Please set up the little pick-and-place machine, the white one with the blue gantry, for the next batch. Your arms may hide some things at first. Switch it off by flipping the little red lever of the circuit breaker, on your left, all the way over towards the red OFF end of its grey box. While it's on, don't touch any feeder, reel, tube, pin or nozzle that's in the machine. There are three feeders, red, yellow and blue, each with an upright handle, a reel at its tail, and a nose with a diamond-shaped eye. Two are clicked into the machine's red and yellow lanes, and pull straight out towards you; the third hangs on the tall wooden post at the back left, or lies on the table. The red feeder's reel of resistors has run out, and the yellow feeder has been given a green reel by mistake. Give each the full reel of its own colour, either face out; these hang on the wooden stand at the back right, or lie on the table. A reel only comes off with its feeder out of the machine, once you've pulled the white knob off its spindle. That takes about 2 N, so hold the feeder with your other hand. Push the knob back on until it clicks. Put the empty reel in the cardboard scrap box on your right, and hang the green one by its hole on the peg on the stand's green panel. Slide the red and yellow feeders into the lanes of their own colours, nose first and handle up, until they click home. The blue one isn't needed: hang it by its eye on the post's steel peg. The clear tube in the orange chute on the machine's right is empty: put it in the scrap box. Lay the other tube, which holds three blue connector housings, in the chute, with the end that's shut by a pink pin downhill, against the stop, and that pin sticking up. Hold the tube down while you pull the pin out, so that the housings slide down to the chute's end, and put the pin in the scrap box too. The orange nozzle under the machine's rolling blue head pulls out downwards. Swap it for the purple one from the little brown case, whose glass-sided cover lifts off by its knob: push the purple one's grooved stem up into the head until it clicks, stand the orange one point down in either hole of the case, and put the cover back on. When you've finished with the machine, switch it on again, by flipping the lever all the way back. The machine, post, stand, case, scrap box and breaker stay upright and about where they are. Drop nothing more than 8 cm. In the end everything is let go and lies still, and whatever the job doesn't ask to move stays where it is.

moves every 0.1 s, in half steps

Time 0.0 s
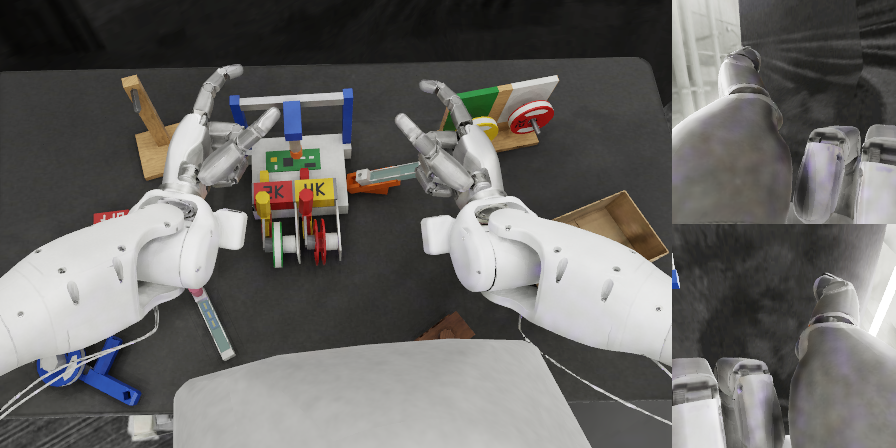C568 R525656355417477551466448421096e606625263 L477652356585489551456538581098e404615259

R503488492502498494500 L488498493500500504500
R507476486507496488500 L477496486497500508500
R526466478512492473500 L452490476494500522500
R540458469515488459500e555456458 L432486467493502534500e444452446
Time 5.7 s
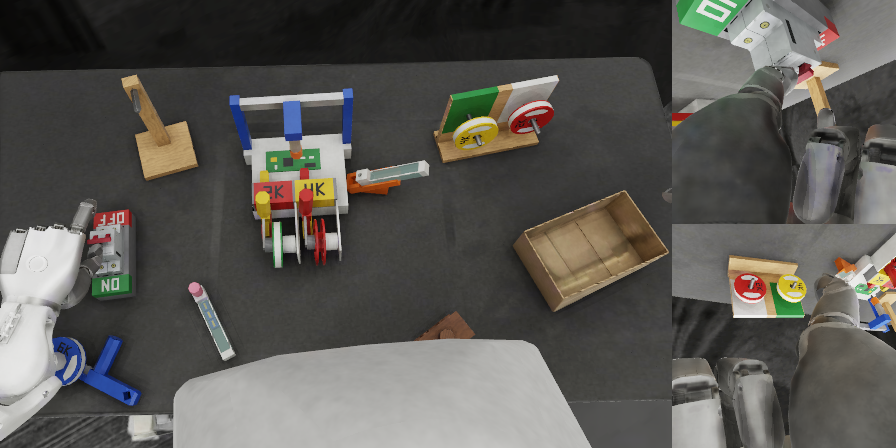C568 R600640330480595524471518406096e632605217 L414688326492579561490439578036e386608226

L497494512
L497496514
L499498514
L499500516
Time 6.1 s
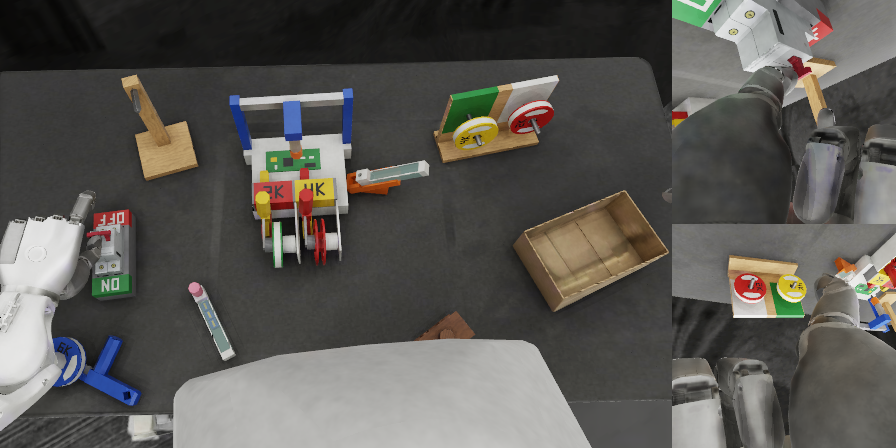C568 R600640330480595524471518406096e632605217 L414687329492579561490439578036e386609226

L499502514
L499502510
L500486498
L501472488
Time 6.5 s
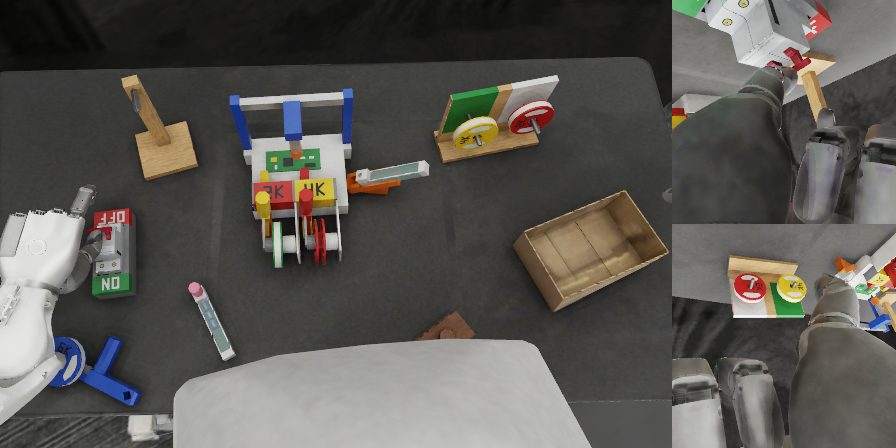C568 R600640330480595524471518406096e632605217 L414686330493579561490439578036e386609227

L497468490
L496470494
L498482498
L498494500
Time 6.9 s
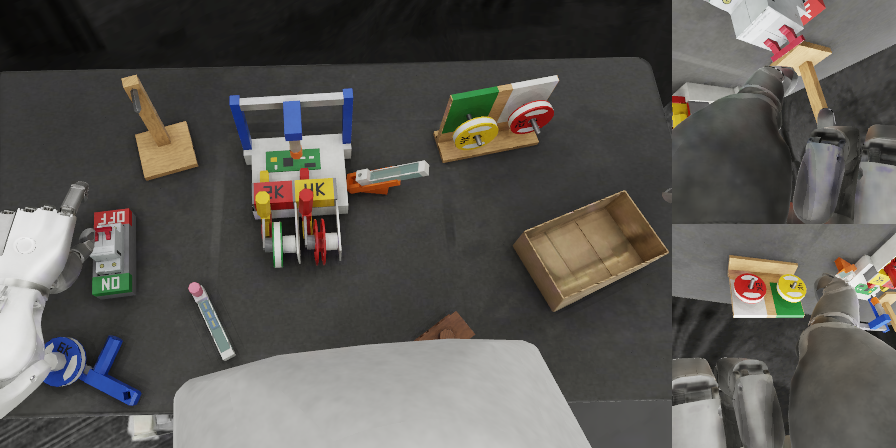C568 R600640330480595524471518406096e632605217 L414680329493579561490439578036e385604225

hold
hold
L512500499496498494500
L526502496493494487500
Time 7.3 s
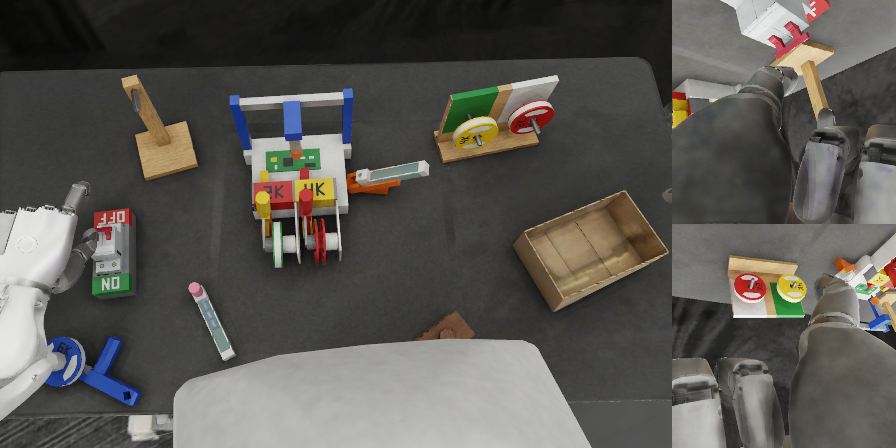C568 R600640330480595524471518406096e632605217 L416680328494580559487441579036e385605225

L546500496486488475500
L559498494481482464500
L565500495471476454500
L565500495462474445500
